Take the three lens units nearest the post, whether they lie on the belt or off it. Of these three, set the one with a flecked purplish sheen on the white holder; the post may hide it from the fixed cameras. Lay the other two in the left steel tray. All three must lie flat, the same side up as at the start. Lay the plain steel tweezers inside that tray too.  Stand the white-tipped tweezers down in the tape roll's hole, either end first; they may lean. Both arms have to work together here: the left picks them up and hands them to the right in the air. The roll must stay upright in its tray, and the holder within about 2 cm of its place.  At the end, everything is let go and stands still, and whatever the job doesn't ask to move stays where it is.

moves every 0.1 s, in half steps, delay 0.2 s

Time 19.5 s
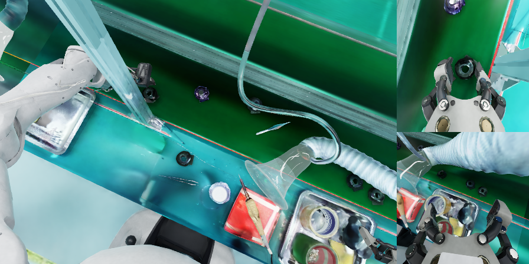C577 R616685231500561580600502499121e556665135 L457720334570572499491508401049e392631275

L403456518489464496490e431454469
L385468508489460496490e430452461
L368484489496460502490
L368488474501460502490
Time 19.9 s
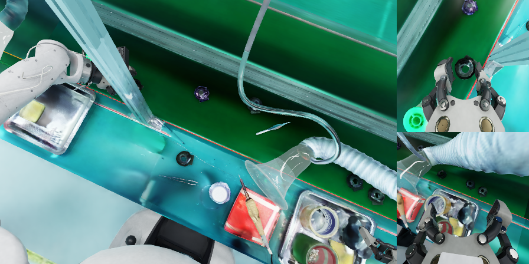C577 R616685231500561580600502499121e556665135 L442709338572569509513499401049e380623269

L368498456502462505490
L370504451505462506490
L379512449505462506490
L380522449506462508490
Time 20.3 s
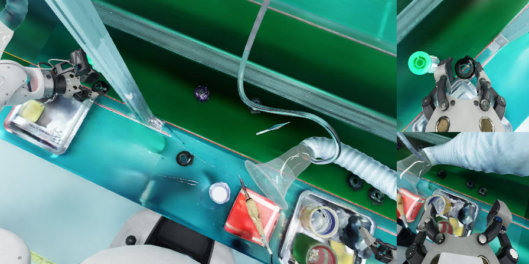C577 R616685231500561580600502499121e556665135 L416707334564570531541502409049e366612258

L403534456506466508490
L419544462503470507490
L454548475502478504490
L471550484502484504490
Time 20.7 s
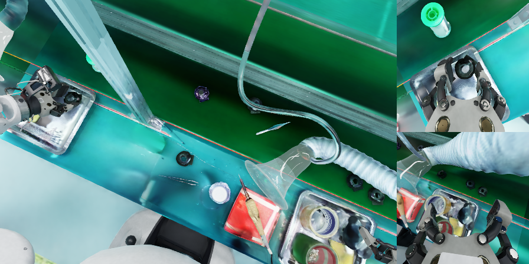C577 R616685231500561580600502499121e556665135 L394712326550571550563510423049e361604250

L490538493501490502490
L496524495
L498510501
L499502503
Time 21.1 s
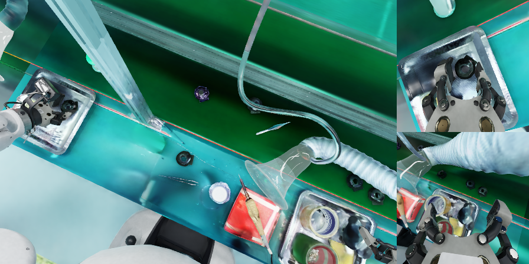C577 R616685231500561580600502499121e556665135 L388720323543572555570512430049e361606251

hold
hold
hold
L501498502502498499520
L501498502502500499520
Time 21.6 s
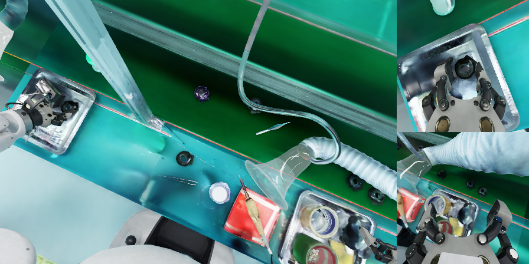C577 R616685231500561580600502499121e556665135 L388721323543572555570512430049e361607251

L504484498499502498517
L503470497
L515452495501502502500
L530442489503504501500
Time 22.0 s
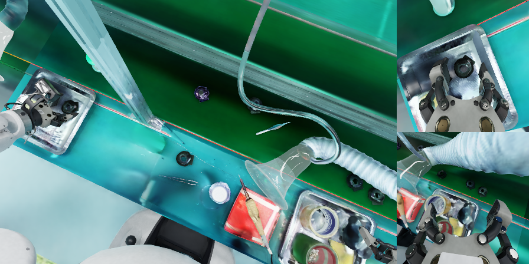C577 R616685231500561580600502499121e556665135 L388720323543572555570511430066e361606250

L558446474502508499500
L575460462502508499500
L601476448502510499500
L613486438500510500500
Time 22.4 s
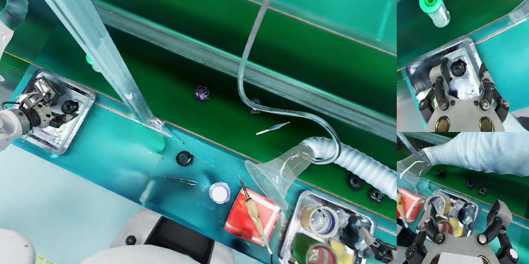C577 R616685231500561580600502499121e556665135 L395711319544572554568513428066e359598246

L620490435499510498500
L621490437501510497500
L621492437502512499500
L626494434499514498500
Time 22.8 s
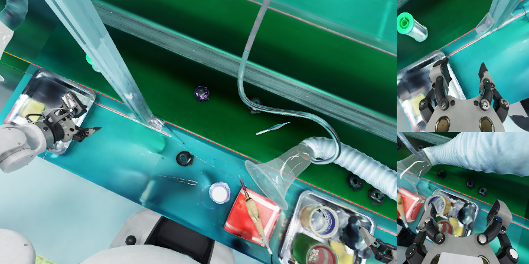C577 R616685231500561580600502499121e556665135 L416708307546572551563514424066e359595245

L628496438497514499500
L628496443496514500500
L631492450496516500500
L633492453496518502500
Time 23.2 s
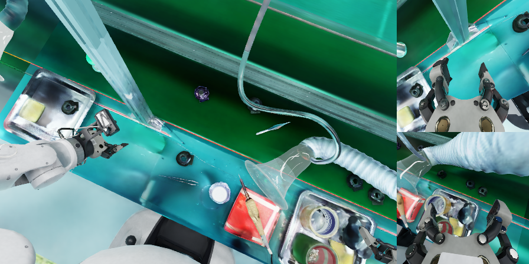C577 R616685231500561580600502499121e556665135 L440709294549574546556514418066e360601249

L633492460495520502500
L635494463493522503500e542594534
L622500474495522502500e548594529
L609508473492520501500
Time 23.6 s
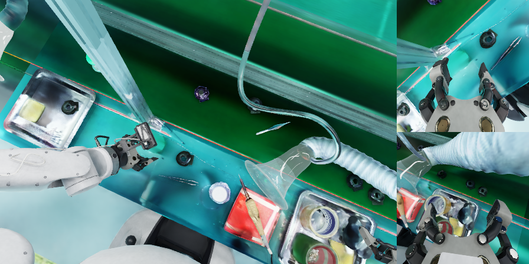C577 R616685231500561580600502499121e556665135 L465709285551578536544512411066e366615256

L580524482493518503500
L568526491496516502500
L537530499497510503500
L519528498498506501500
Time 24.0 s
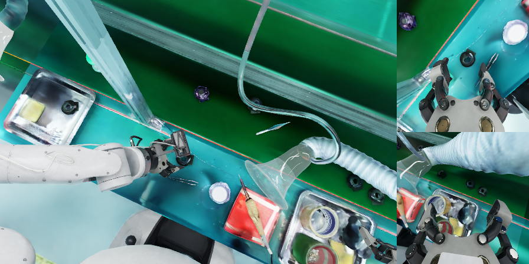C577 R616685231500561580600502499121e556665135 L485713279553581523530507405066e376630261

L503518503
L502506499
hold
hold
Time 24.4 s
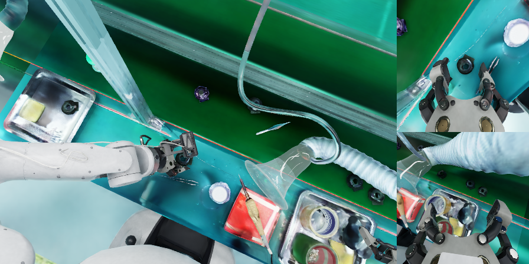C577 R616685231500561580600502499121e556665135 L487716279554582521527507404066e379634263

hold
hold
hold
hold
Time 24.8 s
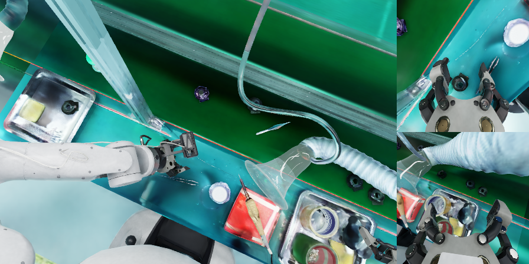C577 R616685231500561580600502499121e556665135 L487716279554582521527507404066e379634263

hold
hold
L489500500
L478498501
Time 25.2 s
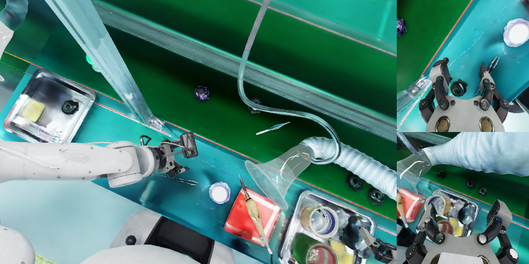C577 R616685231500561580600502499121e556665135 L487716279554582521527507404066e379633263

L452498502
L435496501
L426500502499496503500
L428500502
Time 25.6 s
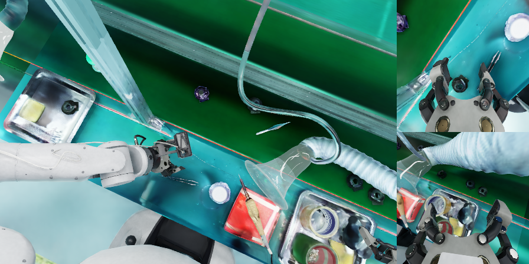C577 R616685231500561580600502499121e556665135 L482716279554581521527507404066e375630261

L446502498
L460508498
L481504497
L491502500
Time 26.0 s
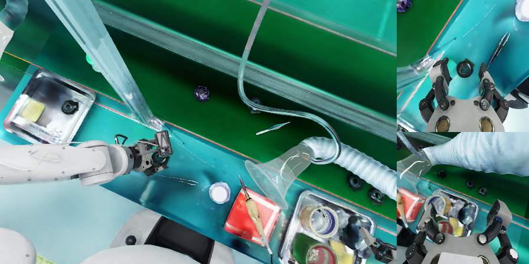C577 R616685231500561580600502499121e556665135 L470716280553582522529507404066e369622258

hold
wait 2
L498506501
L496512502
L496512502
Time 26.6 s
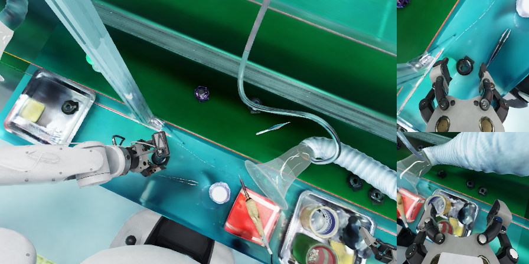C577 R616685231500561580600502499121e556665135 L468717279553582522529507404066e368621257

L497514499
L500514500
L497514499
L500512500
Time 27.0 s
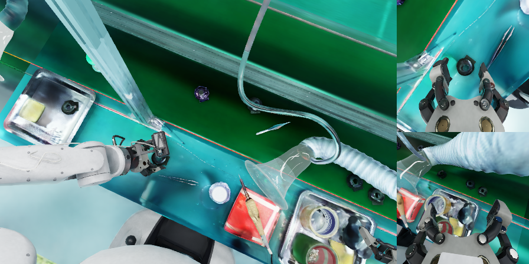C577 R616685231500561580600502499121e556665135 L468719279553582522529507404066e368622257

L500514500
L500512500
L499514498
L499516498
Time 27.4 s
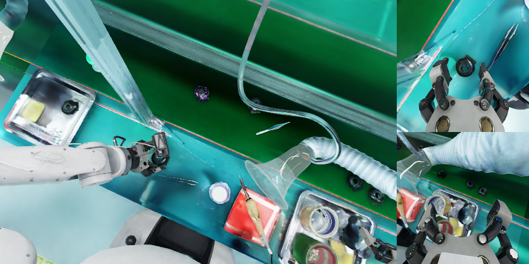C577 R616685231500561580600502499121e556665135 L468721280553582522529507404066e369623257

L499512498
L500508500
L501506502
L500508500
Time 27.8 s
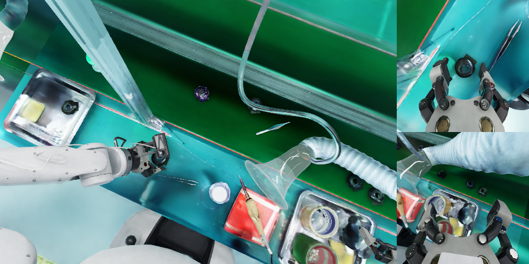C577 R616685231500561580600502499121e556665135 L468723279553582522529507404066e370625257

L500508500
L499508498
L500508500
L500508500
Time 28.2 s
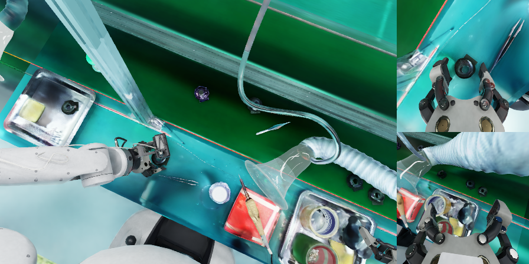C577 R616685231500561580600502499121e556665135 L468724279553582522529507404066e370625257

L500506500
L497508499
L500500500
hold
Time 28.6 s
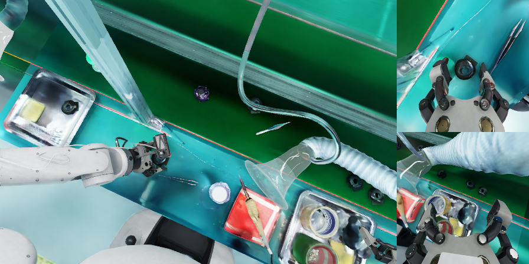C577 R616685231500561580600502499121e556665135 L468725280554581522528507404067e370626257

L500498500
hold
hold
hold
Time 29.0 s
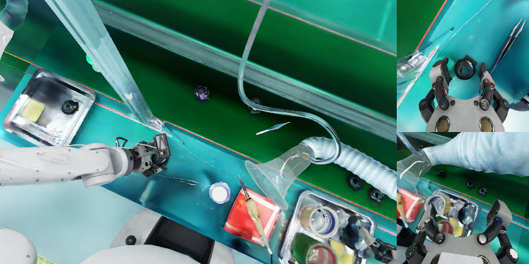C577 R616685231500561580600502499121e556665135 L468725280553582522528507404067e370626258

L501500502501500497460
L501500502501500497460
L497502499500500500460
L497502499501500502460
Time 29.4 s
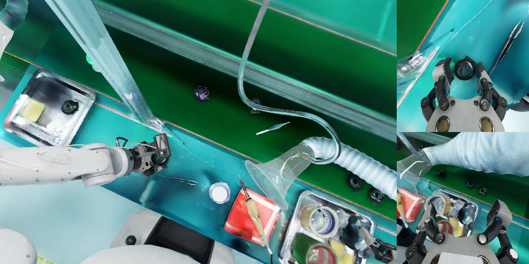C577 R616685231500561580600502499121e556665135 L469725280554581522528507404053e370626258

L497502499501500502460
L498500501500500500460
hold
hold
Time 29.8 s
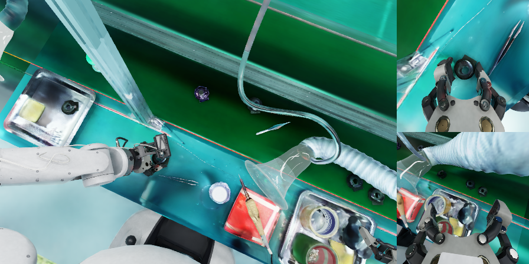C577 R616685231500561580600502499121e556665135 L468725280554581522528507404050e370625257

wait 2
L498484501
L498468501
L487442506499498498490
L476426511501496497490
L442434522501494497490
L421448525501494497490
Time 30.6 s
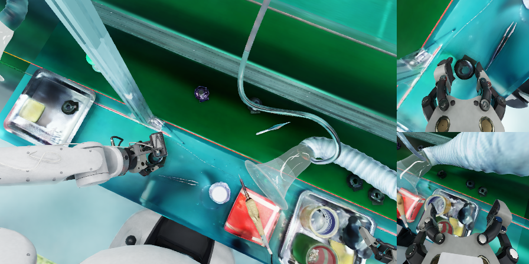C577 R616685231500561580600502499121e556665135 L465718280553582522530506405050e367620256

L388466535502490499490
L373476531500486500490
L360490535499484503490
L360496535499484503490
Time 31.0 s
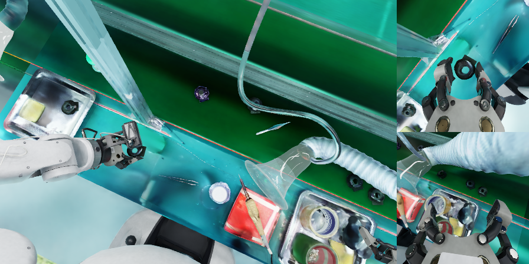C577 R616685231500561580600502499121e556665135 L448709285554581525535505406050e361603250

L360500539499484503490
L360502539502484504490
L360506541502486504490
L362510536501488502490e505484506
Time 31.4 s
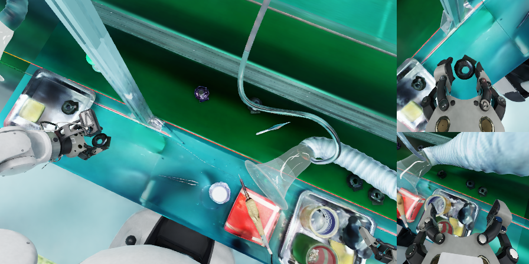C577 R616685231500561580600502499121e556665135 L417707293550581531546505411050e359590244

L368518538503488501490e505500515
L375526534502490504490
L405540527499490503490
L428550521501492502490
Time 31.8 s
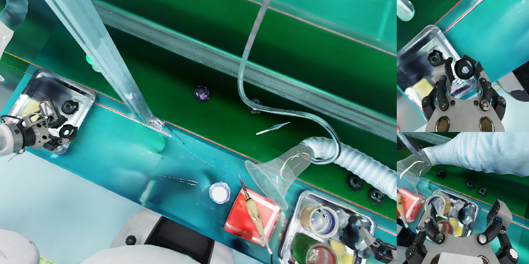C577 R616685231500561580600502499121e556665135 L394710299547581535552506415050e359588244

L463552510
L480548505500498500490
L498534501
L502522499
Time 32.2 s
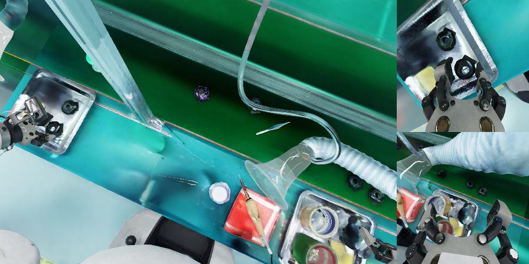C577 R616685231500561580600502499121e556665135 L380719303544581538556508418050e359596247

L504508500
hold
hold
hold
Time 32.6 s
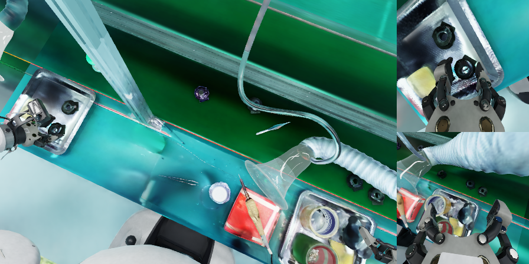C577 R616685231500561580600502499121e556665135 L380722303544581538557507418050e359600248

hold
L502500499500500500519
L502500499500498500519
L504484500500500500517
L504468498
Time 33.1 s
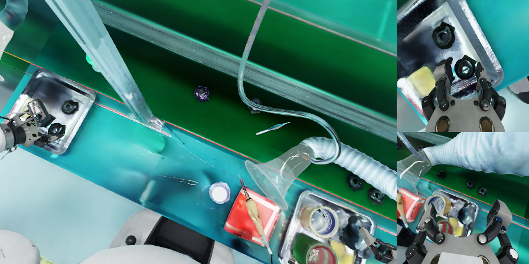C577 R616685231500561580600502499121e556665135 L380722303544581538557507418057e359599248

L519448498504504500500
L538438496506506499500
L573446487508508499500
L596458483509510500500
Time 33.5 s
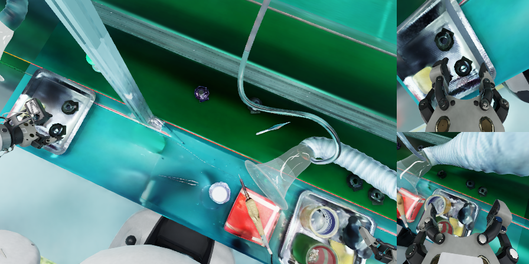C577 R616685231500561580600502499121e556665135 L384714302545581538555508417067e359593246

L626472472508510499500
L634476471508510499500
L643480466505510498500
L641480472507508497500
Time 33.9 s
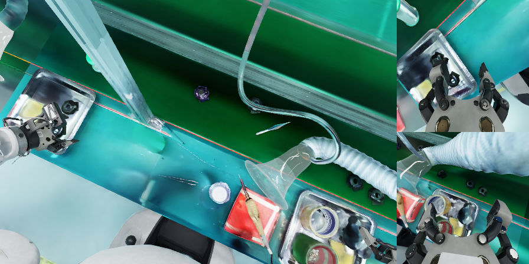C577 R616685231500561580600502499121e556665135 L405709296546579540549514414067e359588244

L644482475506508495500
L644484475505506496500
L646482483503506497500
L647482486502506495500
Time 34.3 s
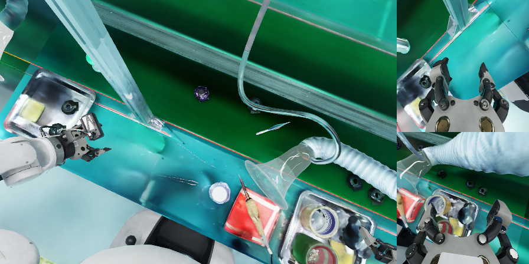C577 R616685231500561580600502499121e556665135 L428707292548578541546518413067e359592246

L648482497505504496500
L649484499503504497500
L651482504502504495500
L649482510502502495500e561632529
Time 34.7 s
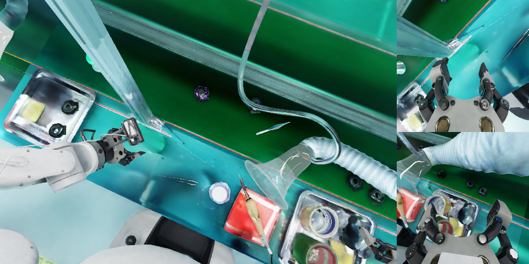C577 R616685231500561580600502499121e556665135 L456705289549577540543519412067e362609251

L644486514e579634528
L643490515503498497500
L642492519
L645492520502502499500
